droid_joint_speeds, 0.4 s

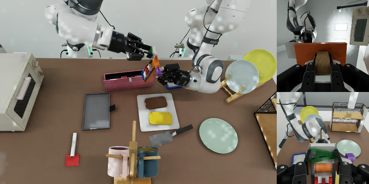R joints 13 -5 12 -116 77 121 -104, 481 37 376, -3 93 -37, 100 4 2, 42. L joints 16 16 -29 -135 -107 82 -117, 480 74 261, 6 -92 38, 6 -38 -92, 25. Camera 1059 -28 894, -59 3 -81, 2 100 3

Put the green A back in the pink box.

[-0.03, -0.27, -0.05, -0.29, -0.13, -0.07, 0.02, 0.98, 0.00, 0.00, 0.00, 0.00, 0.00, 0.00, 0.00, 1.00]
